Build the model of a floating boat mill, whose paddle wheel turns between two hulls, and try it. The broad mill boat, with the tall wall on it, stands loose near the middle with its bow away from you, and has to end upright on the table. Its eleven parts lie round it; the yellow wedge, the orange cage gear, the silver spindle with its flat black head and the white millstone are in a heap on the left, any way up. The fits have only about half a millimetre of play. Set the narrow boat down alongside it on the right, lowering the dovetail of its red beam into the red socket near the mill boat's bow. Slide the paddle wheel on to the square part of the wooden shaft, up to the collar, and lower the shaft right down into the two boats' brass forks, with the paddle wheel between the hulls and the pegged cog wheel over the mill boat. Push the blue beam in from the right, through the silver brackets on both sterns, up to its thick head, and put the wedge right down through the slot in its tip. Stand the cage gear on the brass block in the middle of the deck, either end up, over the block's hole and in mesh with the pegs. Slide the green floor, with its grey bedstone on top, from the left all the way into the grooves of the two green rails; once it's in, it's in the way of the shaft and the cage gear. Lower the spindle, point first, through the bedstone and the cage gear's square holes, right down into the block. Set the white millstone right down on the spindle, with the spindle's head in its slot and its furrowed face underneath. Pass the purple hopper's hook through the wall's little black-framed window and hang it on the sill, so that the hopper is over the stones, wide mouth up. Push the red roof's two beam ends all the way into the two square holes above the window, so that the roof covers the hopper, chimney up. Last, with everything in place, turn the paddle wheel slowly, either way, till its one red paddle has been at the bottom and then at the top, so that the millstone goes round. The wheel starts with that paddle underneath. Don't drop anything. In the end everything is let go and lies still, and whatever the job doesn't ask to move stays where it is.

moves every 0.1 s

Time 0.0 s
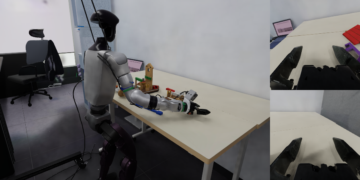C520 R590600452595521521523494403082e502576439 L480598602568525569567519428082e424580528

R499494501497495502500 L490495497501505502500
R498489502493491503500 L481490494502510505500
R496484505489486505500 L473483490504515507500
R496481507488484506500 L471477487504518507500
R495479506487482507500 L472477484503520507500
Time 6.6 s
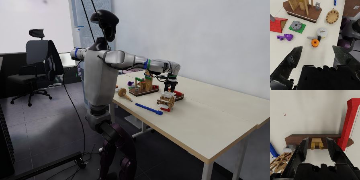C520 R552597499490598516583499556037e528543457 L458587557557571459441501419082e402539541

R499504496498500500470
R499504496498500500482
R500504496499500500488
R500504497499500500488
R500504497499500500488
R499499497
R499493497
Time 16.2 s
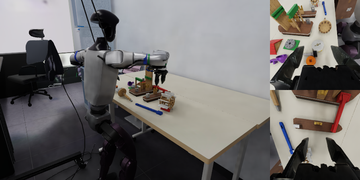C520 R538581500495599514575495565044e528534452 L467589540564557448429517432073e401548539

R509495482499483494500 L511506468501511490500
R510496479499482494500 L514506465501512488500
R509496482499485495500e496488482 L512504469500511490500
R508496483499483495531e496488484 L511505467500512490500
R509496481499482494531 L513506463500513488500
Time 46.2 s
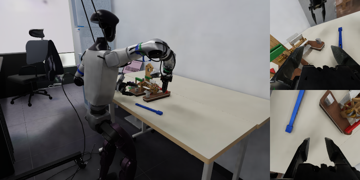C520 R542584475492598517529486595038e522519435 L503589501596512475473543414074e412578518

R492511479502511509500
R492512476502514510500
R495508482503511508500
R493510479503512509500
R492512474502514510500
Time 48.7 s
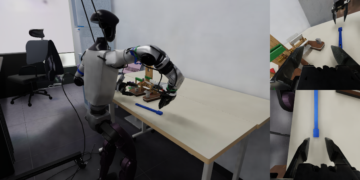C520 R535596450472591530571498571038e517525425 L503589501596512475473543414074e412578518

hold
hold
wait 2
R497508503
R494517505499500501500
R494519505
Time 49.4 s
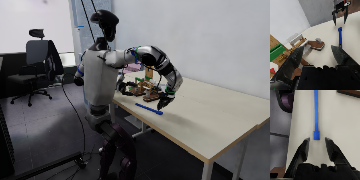C520 R533599451471591530571499570038e518526426 L503589501596512475473543414074e412578518

R496516503
R498512502
R498511502
R498511501
R497511501
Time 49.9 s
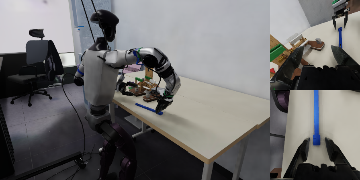C520 R532604453471591531572499570038e520528428 L503589501596512475473543414074e412578518

R498507500
R500504499
R500502499499499499471
R500501498499499500471
R500501498499499500483
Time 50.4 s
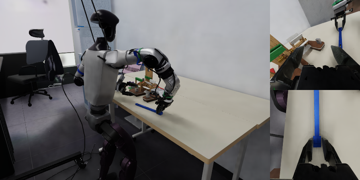C520 R531606453471591531572499570020e520529428 L503589501596512475473543414074e412578518

R501501498499499500490
R500501498499499500490
R500501498499500500490
R500496498
R500491498
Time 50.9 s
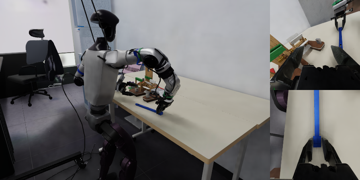C520 R532605452471591529571500570020e520528428 L503589501596512475473543414074e412578518

R499482500
R499476504
R498483504
R498492504
R500497505
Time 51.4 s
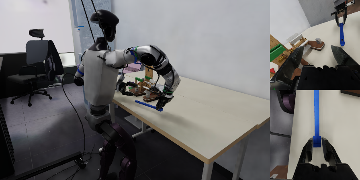C520 R531599451471591528571501570020e517525425 L503589501596512475473543414074e412578518

R502497505
R502497505
R502497505
R501498504
R501499503
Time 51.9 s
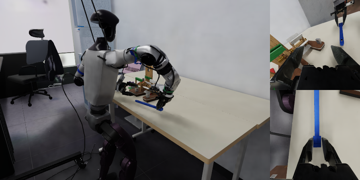C520 R531599452471591528571501570020e517525425 L503589501596512475473543414074e412578518

R500499503
hold
hold
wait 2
R511497502
R522493504500501500490
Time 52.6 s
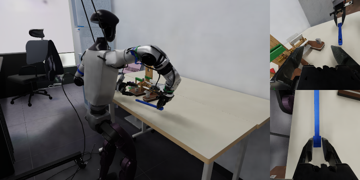C520 R533598453471591529571500571020e518525426 L503589501596512475473543414074e412578518

R532491504500503500490
R532491503500505500490
R529492502501505499490
R524492502501504499490
R516494500
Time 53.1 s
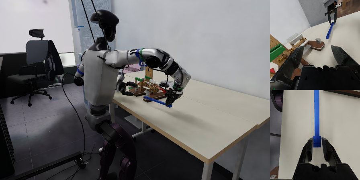C520 R544595456472591531574500568020e522529432 L503589501596512475473543414074e412578518

R514497501501508499490
R512499501501512500490
R510501501500512500490
R504502499500509500490
R498503497499507500490
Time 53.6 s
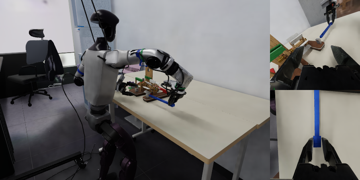C520 R547595457476590536582499558020e522529432 L503589501596512475473543414074e412578518

R495504497500506500490
R494505496499506500490
R494506495498505500490
R497504496498503500490
R499503496
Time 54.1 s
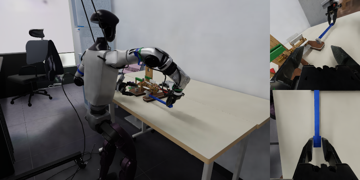C520 R545596457478590538585499552020e521528430 L503589501596512475473543414074e412578518

R501501496
R501501496
R501501496
R501501496
R501501497
R501500498
hold
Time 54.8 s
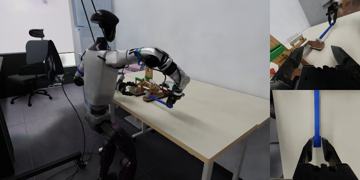C520 R545597456478590537586500552020e521528430 L503589501596512475473543414074e412578518

hold
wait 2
R498500501
R497499502
R495499504
R495499504
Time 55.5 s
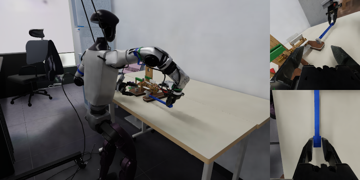C520 R544596456479591537586499551020e520527429 L503589501596512475473543414074e412578518

R496500503
R497500501
R498500502
R497500504
R497501504
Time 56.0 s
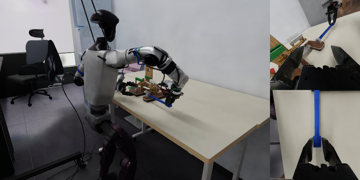C520 R543596457479591537586499551020e520526429 L503589501596512475473543414074e412578518

R496501504
R497501504
R497502504
R497502505
R497502506
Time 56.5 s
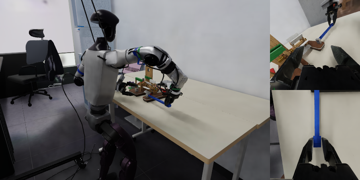C520 R543596458479591536586499551020e520526429 L503589501596512475473543414074e412578518

R496501507
R496501508
R496501508
R498500508
R499499507503498500490
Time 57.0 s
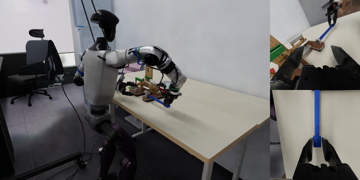C520 R542597458478591535586501551020e520526429 L503589501596512475473543414074e412578518

R500499507503498500490
R499498508503498500490
R499498506
R500499504
R501499503
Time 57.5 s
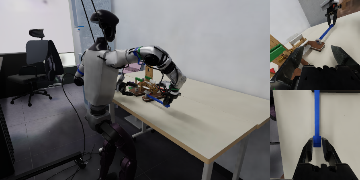C520 R541597459477591536585501552020e520526429 L503589501596512475473543414074e412578518

R501498503
R501498503
R501499503
R500499503
R501499502
R500499502
R501499502
R500499502
R500499502
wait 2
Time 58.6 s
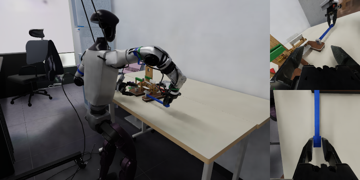C520 R541597460477590536585501553020e520526429 L503589501596512475473543414074e412578518

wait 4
R497500506
R494500512
R490500517
R488501516
R488504510497501501490
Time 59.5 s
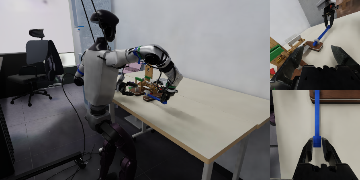C520 R538596467478589539585498552020e520525430 L503589501596512475473543414074e412578518

R488505509497501500490
R488505510496500500490
R488505510496500500490
R488505509496500501490
R487505509497500501490
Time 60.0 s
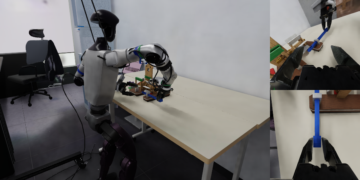C520 R534596475479589539585497552020e521524431 L503589501596512475473543414074e412578518

R491504504497500501490
R492504502497500501490
R492504503497499501490
R492504504497499501490
R494504500497499501490
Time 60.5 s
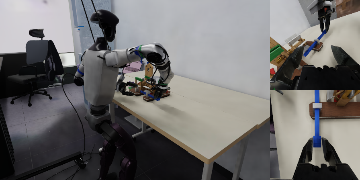C520 R531596479479589539586498551020e522523433 L503589501596512475473543414074e412578518

R495504498497499501490
R494504499497499500490
R493504501497499500490
R493504501496499501490
R493504500496499501490
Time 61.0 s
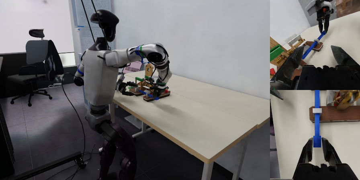C520 R529596482479590539586497551020e523523434 L503589501596512475473543414074e412578518

R496504497497499501490
R497504495497499501490
R498504494497499501490
R498504494497499501490
R498504494497499501490
R498504494497499501490
R498503494497499501490
R498503494
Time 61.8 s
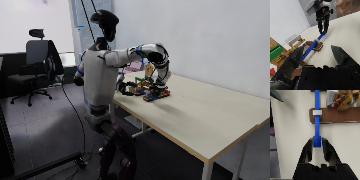C520 R529596482479590539586498551020e523523435 L503589501596512475473543414074e412578518

R498503495
R498503495
R498503496
R498502496
R498502496
R499502497
R500502497
R499502498
R498502498
R499502498
R499501498
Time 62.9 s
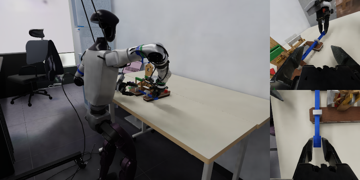C520 R529596482479590538586498551020e523523435 L503589501596512475473543414074e412578518

hold
hold
R500501501500498501490
R500501503501497503490
R500501504502497503490
R499500506502497503490
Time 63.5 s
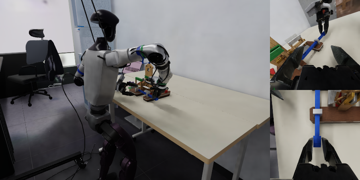C520 R529597482476589538584500554020e523524436 L503589501596512475473543414074e412578518

R497499508502498502490
R497499509503499501490
R497498509503499501490
R498498508503499501490
R497497509503499501490
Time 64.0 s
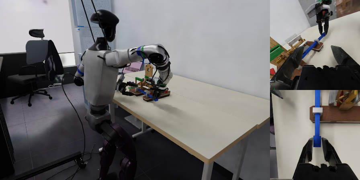C520 R529598482475589537584501554020e524525437 L503589501596512475473543414074e412578518

R496496510503500500490
R495496511
R495496512
R496496512
R496495512503499500490
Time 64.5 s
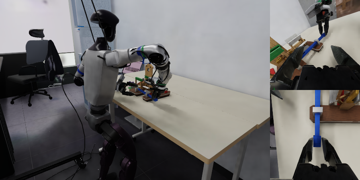C520 R528598482475590537584501554020e524524437 L503589501596512475473543414074e412578517

R495495514
R494494515503499500490
R493494516504499500490
R492494518504500500490
R493494517505499501490
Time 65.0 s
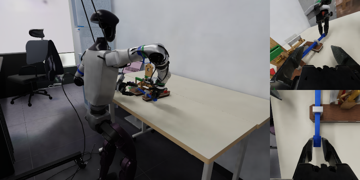C520 R527598483477591534585502553020e524524438 L503589501596512475473543414074e412578517

R494494516505499501490
R495493515506498501490
R495493515506498501490
R495494515506498501490
R495493515506498501490
R495493515506498501490
R495493515506498501490
R495494515506498501490
R495493515506498501490
R495493515506498501490
R495493515506498501490
R495493515506498501490
R495493515505498500490
R496493514504498500490
R497494513503498499490
R497494512503498499490
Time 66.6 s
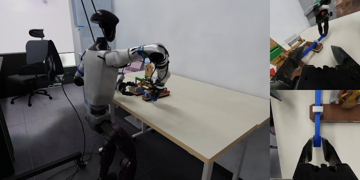C520 R527598483477591533585502553020e524524438 L503589501596512475473543414074e412578517

R497494511503499499490
R498494511502499499490
R498495510502499499490
R499495509502499499490
R499495509502499498490
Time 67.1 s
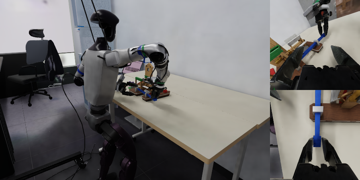C520 R527598483478593531585502553020e525523439 L503589501596512475473543414074e412578517

R500496508501499498490
R500496507
R500496506501499498490
R501496506500499498490
R501497505
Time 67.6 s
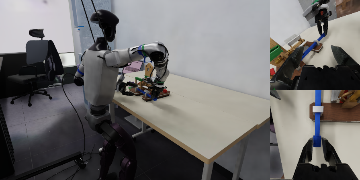C520 R528598483480594528584502554020e525523440 L503589501596512475473543414074e412578517

R501497505500500498490
R501497504
R502497503499500498490
R502497504
R502497503
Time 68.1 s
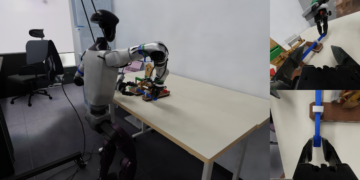C520 R528597483481595526584502555020e525522441 L503589501596512475473543414074e412578517

R501498504
R501498504
R501498504
R501498504
R501498503
R501498503
R501498503
R501498503
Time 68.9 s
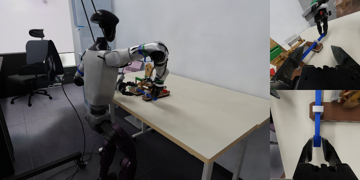C520 R528597483481595526584502554020e525522441 L503589501596512475473543414074e412578517

R501498502
R501498502
R501499502
R501499502
R501499502
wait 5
R500498502499500499490
R500497502498500498490
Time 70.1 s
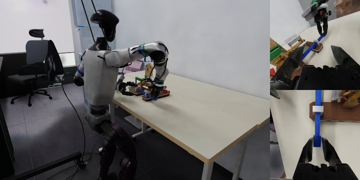C520 R528597483481595525584502554020e525522441 L503589501596512475473543414074e412578517

R499498504
R499498505
R499499506
R498499506501499500490
R499499505
